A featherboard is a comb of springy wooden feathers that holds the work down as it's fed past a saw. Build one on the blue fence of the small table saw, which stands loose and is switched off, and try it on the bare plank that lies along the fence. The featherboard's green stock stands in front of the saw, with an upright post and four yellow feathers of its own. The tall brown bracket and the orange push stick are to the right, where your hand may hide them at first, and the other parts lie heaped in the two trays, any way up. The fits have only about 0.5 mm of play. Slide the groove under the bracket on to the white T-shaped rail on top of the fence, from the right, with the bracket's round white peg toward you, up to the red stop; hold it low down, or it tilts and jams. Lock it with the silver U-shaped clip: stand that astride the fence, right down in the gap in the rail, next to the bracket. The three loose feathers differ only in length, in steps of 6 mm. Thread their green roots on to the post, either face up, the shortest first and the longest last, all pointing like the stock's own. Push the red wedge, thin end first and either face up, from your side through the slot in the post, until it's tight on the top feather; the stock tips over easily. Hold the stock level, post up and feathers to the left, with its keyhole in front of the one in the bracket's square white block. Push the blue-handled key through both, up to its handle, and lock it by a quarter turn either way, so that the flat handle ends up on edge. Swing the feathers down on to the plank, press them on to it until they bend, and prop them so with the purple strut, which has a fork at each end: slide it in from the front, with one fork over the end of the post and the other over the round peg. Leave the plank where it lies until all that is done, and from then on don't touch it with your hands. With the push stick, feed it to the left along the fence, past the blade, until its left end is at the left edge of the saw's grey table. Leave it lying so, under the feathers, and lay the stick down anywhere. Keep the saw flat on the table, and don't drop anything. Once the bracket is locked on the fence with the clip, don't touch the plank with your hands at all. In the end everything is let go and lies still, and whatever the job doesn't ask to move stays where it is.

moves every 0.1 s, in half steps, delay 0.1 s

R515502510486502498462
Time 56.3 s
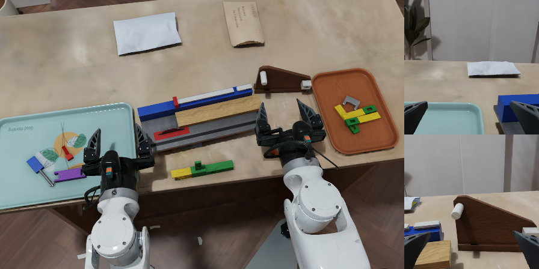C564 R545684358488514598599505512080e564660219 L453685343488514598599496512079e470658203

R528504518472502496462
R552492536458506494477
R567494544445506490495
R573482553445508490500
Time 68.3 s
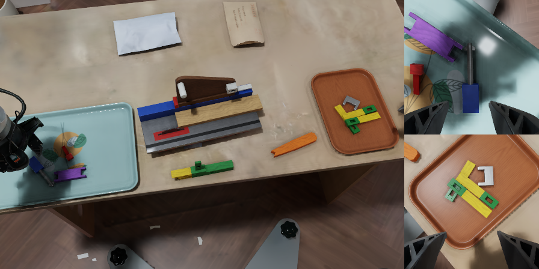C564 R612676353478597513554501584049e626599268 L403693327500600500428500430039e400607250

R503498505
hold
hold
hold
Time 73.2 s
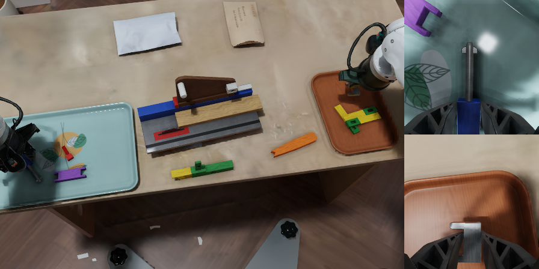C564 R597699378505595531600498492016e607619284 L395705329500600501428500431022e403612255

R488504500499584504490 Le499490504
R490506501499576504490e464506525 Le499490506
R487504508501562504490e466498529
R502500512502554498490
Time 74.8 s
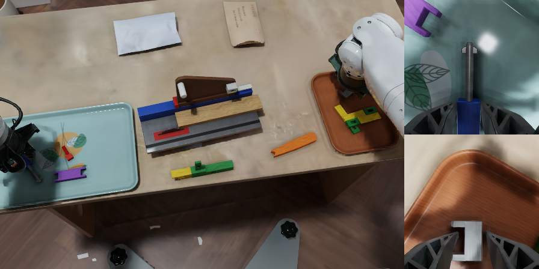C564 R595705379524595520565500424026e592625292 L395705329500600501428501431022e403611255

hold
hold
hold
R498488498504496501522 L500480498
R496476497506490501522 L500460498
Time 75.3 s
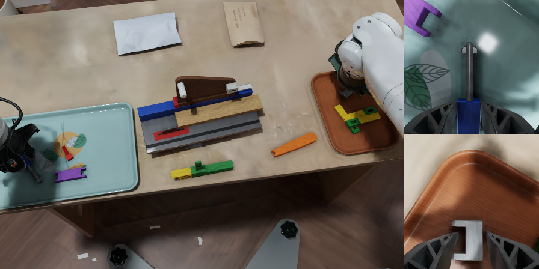C564 R595705379523595521565501424031e594625291 L395705329500600500428500431022e403610255

R501478496514472500512 L501456506502476500490
R503484496523456497500 L503466507502452498490
R510494489525450495500 L504482501502438498490
R506500487525450497500 L500494500502428500490
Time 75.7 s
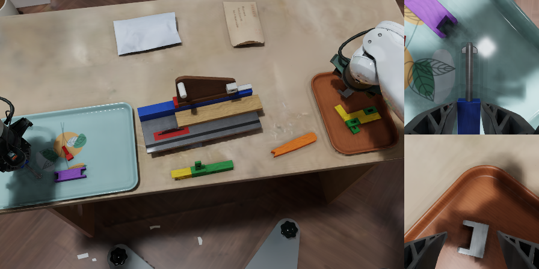C564 R595700380517591539581509442048e605625283 L396699328500600500447500415022e401608253

R508502485523452495500 L505500497502426498490
R510502483523452495500 L505500497502428498490
R510504483523450497500 L501500496502428500490
R515506482523450495500 L503502496502426500490
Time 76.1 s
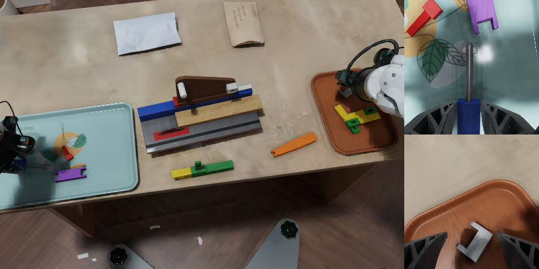C564 R595698379500580559596516478048e617620272 L396700326500600500500500400022e401609251

R515510482523452495500 L503502496502426498490
R513512482523452495500 L500500498502428498490
R516514484523452495500 L498504500502438500490
R516516486525452497500 L500510500502450500490
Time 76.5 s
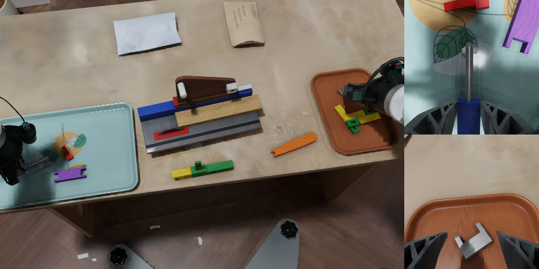C564 R596698378477567570597513519048e623616265 L396701324500600500552500414022e401611249

R516518488523452495500e490524499 L502520502502474500490
R514522490523454495500 L499528504502492500490
R508516497522462499500 L495518503
R513516496519466497500 L492504503
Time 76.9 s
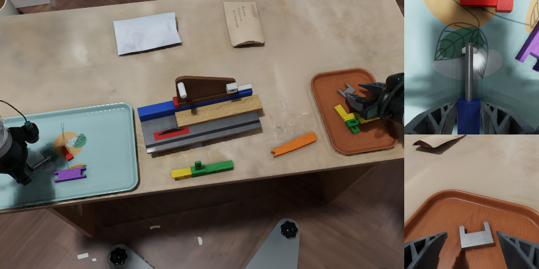C564 R597700376452555569584504555048e621620266 L397705324501600501565500424022e401614249

R506508501508482499500 L493502503502500502514
R508506503 L493502503502500502511
L493502503500498502508
L495498505
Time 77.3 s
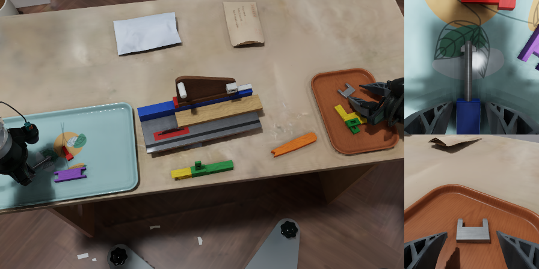C564 R598702376445551566577500564048e617623270 L397706324501600501565500424031e402614249

L495498503
L496498501
L496498501
hold
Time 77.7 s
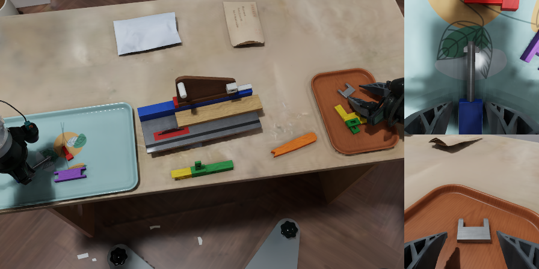C564 R598702375445551566577500564048e617624270 L397706324500600501565501424031e402614250

hold
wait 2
R495508509495498495506
R489516521490496488506
R484510526493496493500
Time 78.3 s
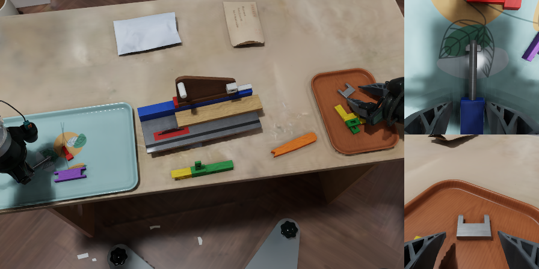C564 R597704376446555564576500564051e616624271 L396706324500600501566501425031e402614250

R487508520
R497506510
hold
R502498502502500500460
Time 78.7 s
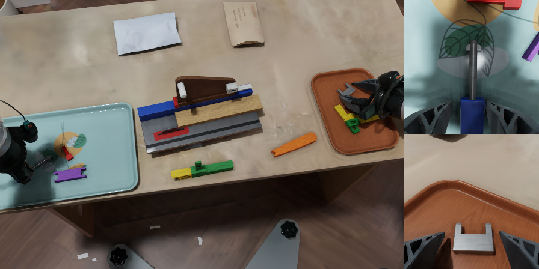C564 R595705379446557562576501565053e612625275 L396706324500600501566501425031e402614250

R502498502502500500460
R500500500500500500461
R500500500500500500465
R500500500500500500465
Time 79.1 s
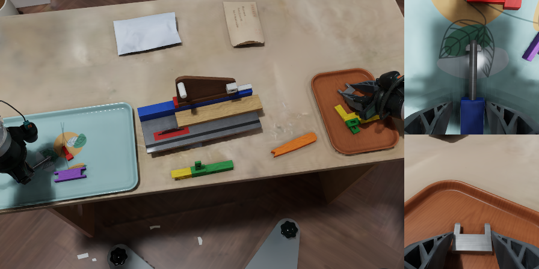C564 R595705379446557562576500565036e612625275 L396706324500600501566501425031e402614250

R502500500500500500465
hold
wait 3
R498478500 L500482500
R498456500 L500466500
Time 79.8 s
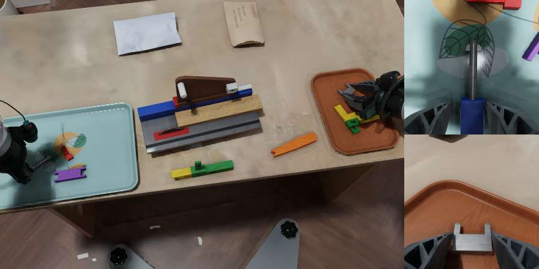C564 R595705379446557562576501566036e613624275 L396705324500600501566500425031e401614249

R478444499485516506490 L518464505510480499500
R452446495468530512490 L533470507518460499500
R417450488457536516490 L538484503518460499500
R411458489451542519490 L538492503516462498500
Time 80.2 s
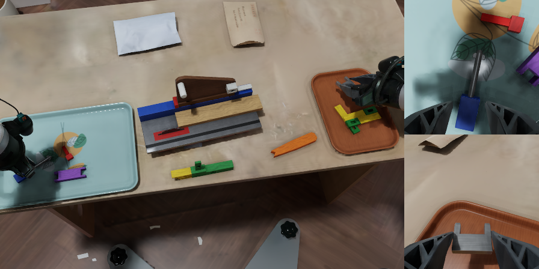C564 R589696379454565560585515550036e619619271 L399699325499600509580506441031e399612244

R403460488451544521490 L538494501515464496500
R404458494451546519490 L528494500514466500500
R402458494451544521490 L526492500514462502500e490470488
R404456496451546521490 L531494498514458500500e495494481
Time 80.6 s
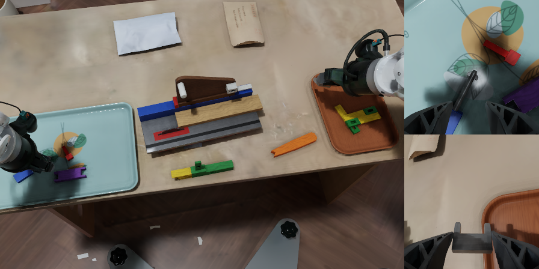C564 R570689376463582544591541501036e614621275 L406698327497598521595509469031e397608240

R404456494447548521490 L535494499516458498500
R398456492442550524490e428510567 L536494499516460498500
R394454489440552524490e421502570 L536496499514462498500
R398454492442550522490 L536494501516462498500
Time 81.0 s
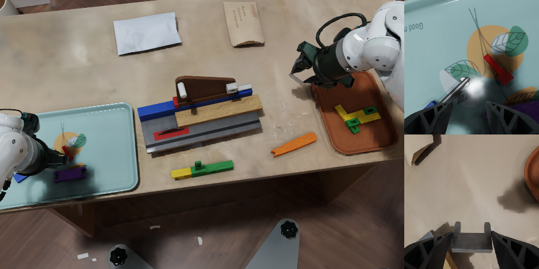C564 R554683373463589526579545458036e604624284 L410697327490595529599511498031e396609237

R408468497447548521490 L540494502519460497500
R415482498447550519490 L544494502519456497500
R416508492447550521490 L544494502517454496500
R416524492447548521490 L546494502519456497500
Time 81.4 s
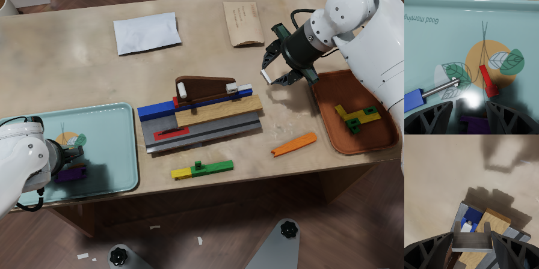C564 R534678372455589504549528417036e587623295 L417695328480591537594507533031e397613237

R435532491453540516490 L540494502517460496500
R446524494464532513490 L540496500515464496500
R474512498483516508490 L524494501508482499500
R492502501495504503490 L514498500
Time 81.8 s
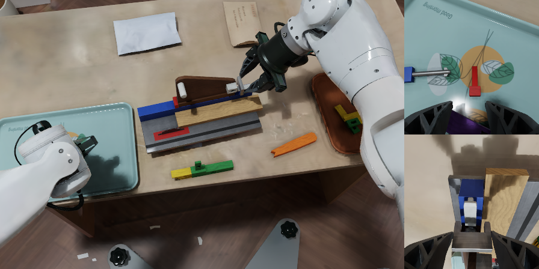C564 R522684370445583491523505403036e574622300 L423694328471587539581501559031e400618240

R499496504 L502498500
L504496501
L504496501
L504498501
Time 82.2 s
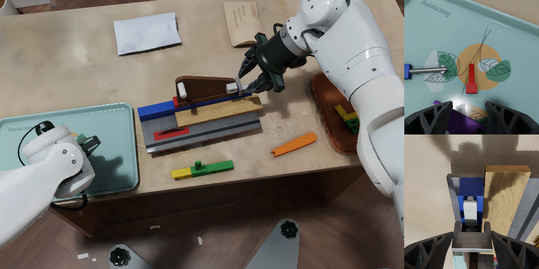C564 R521684370444582491522504403036e573621301 L424694328470587540581501559031e401619240

hold
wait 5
R494506499 L490530515
R490512499501500504490 L478560529
R492516497 L473560520
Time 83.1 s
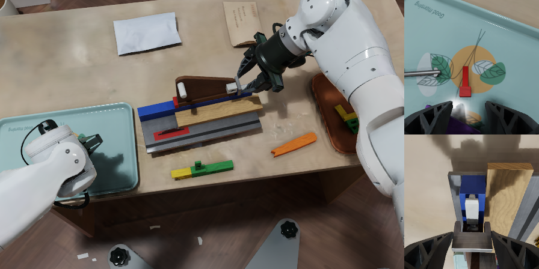C564 R520684371443582492522505403036e573621301 L424697331471587541582500558031e401620241

R497522495 L478542513
R498522498 L487522506
R498526498e478508499 L490510501
R498522498e482510497 L494504499500500500469
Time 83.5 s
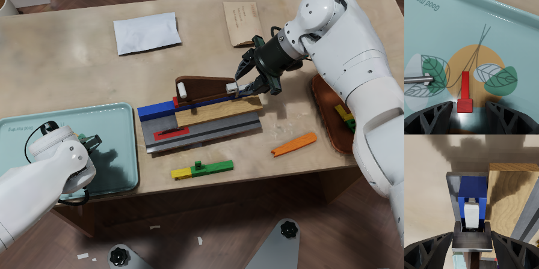C564 R520687370443581492523506403036e571622301 L421704334471587540581500558031e403623244

R498504498 L494504499500500500469
R498504498 L492502497500498500483
R498504498 L494502497500498500486
R498504498 L496502497500500500486
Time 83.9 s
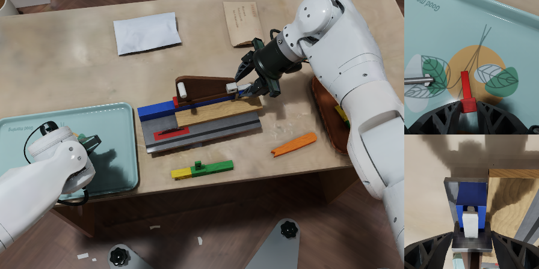C564 R520688370442581492522506403036e570623300 L421704334471587541581500558015e403623243

R498504498 L498502500500500500486
R498504498
R498504498
R498504498
R498504498
R498504498
R498504498
R498504498
R498504498
R498504498
R498504498
R498504498
R498504498
R498504498
R500492498
R500482498501500496490
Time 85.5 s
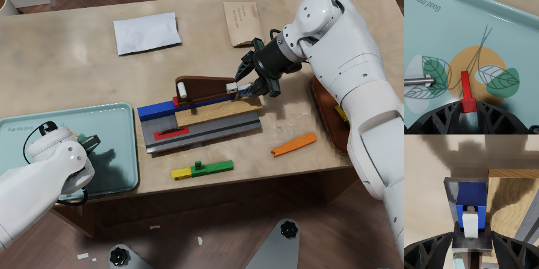C564 R520688370442581492521506402036e570623300 L421704334471587541581500558015e403623243

R506474501
R510470503
R510482503
R508492503
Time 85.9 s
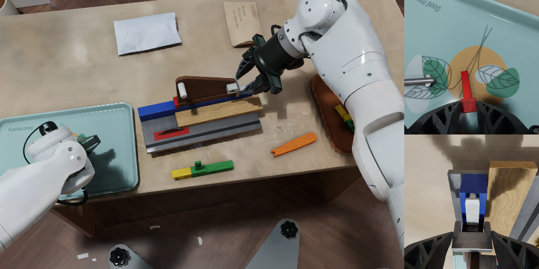C564 R520684370443582492522506403036e572623300 L421704334471587541581500558015e403623243

R504498501
R504498501
R504498501
R506498501
R504498503
hold
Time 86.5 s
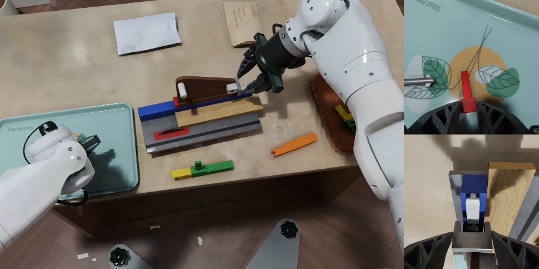C564 R521684370444582492522506403036e572623300 L421704334471587541581500558015e403623243

hold
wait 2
R496506497498502500490
R491512495494504501490
R493518495496504501490
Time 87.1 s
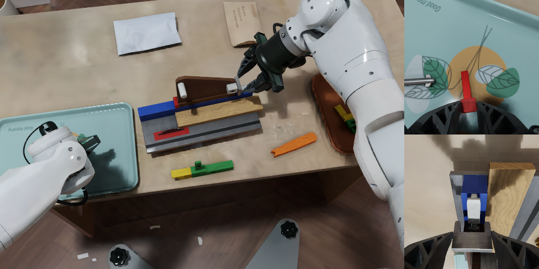C564 R521684370443582492521505402036e572623300 L421704334471587541581500558015e403623243

R494518499
R498520500
R498522500
R498512500
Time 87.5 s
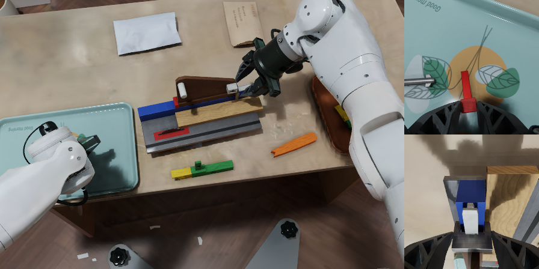C564 R520688370443582492520504402036e571623300 L421704334471587541581500558015e403623243

R498506500
R498506500
R498504500
R498504500
R498504500
R498504500
R498504500
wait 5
R498502500500500500514 L500480498
R498502500500500500513 L500458498
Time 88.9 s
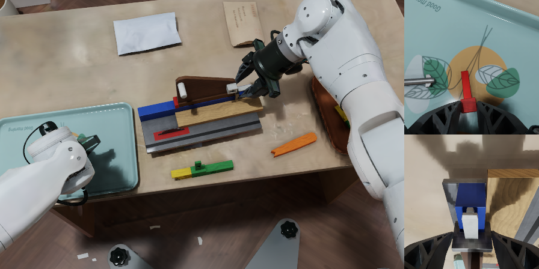C564 R520688370443582491520504402037e570623300 L420704333471587540581500559015e403622243

R498502498500500500510 L538440489508522499490
L576436478514542500490
R518486501500500498487 L603450456516558500490
R534470503503502496487 L618456448518566501490
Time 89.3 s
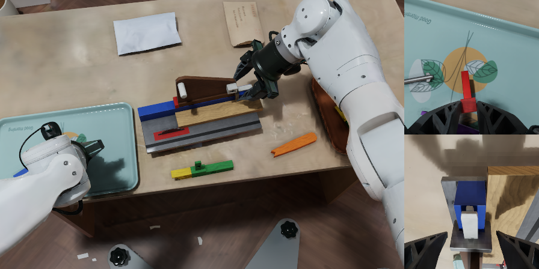C564 R520688370443582491520504402045e572624299 L428694330478584550591498542015e399616237

R568474493524512475492 L620460438516568502490
R594488479543518456500 L622458438516568500490
R610494463555520443500e649556392 L620458438516566500490
R614494453559520440500e639528390 L620458440516566500490
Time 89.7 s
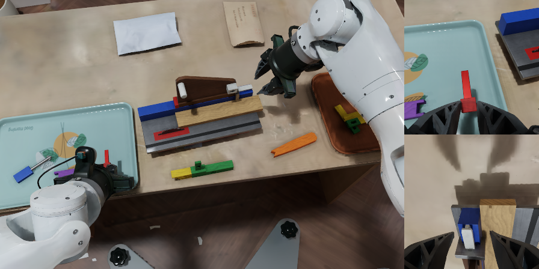C564 R537685370465592516510520403035e590630288 L454685318509575566599499488015e395607227

R612496451559520440500e619506400 L620458440517566496490
R602502452553518443500 L616458440515564494490
R592518452514504445500 L594464449511552493490
R590532452475494446500 L576470460509542493490
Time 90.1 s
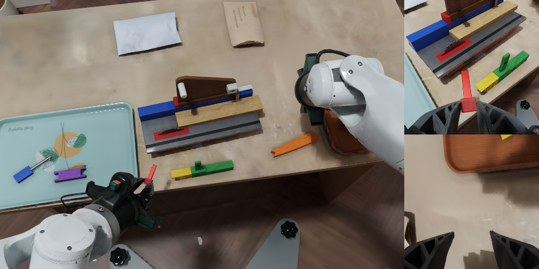C564 R558685363505588547512546412035e607631275 L474679307537568563586500449015e393603223

R599524472461494446500 L543480480507522495490
R601524472453494445500 L517488494503506496490
R580518479460494456500 L506490499
R589512482464496455500e479392576 L506490499
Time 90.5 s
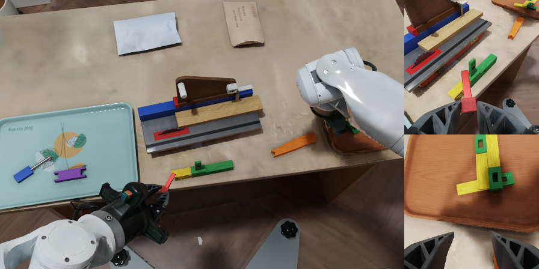C564 R576692354537591520529509405035e606620284 L481677304547565559578499438015e393601222

R561500495482500471500e482438542 L506490501
R520494505497498490500 L508490501
L506492501
L504496501
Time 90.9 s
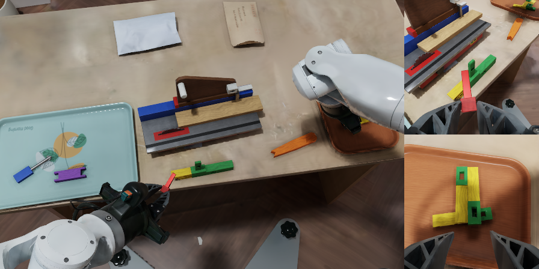C564 R585692353549586513530498405035e605610291 L481676304548565559578499438015e393601222

hold
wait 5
R518530503502496500500
R538558503504494501500
R543558494
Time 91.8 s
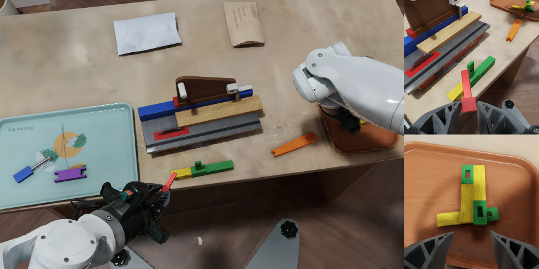C564 R587698355547587517533500406035e605611290 L481676304548565559578499438015e393601222

R531542496
R514520500
R505508497e499492504
R498502498500500502465e499490506
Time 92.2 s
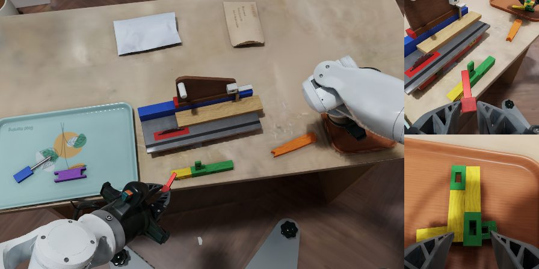C564 R591703354548586516533500406035e606613289 L481676304548565559578499438015e393601222

R502498502500500500465
R502498500500500500481
R504500501500500498484
R502500498500500500484
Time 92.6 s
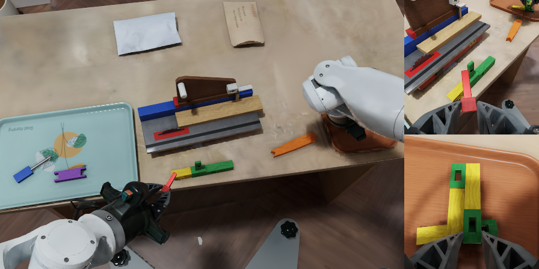C564 R591703355547587516533500406017e606612290 L481676304548565559578499438015e393601222

R500502498500500500484
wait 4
R500482500
R500462502
R490462527505512482490
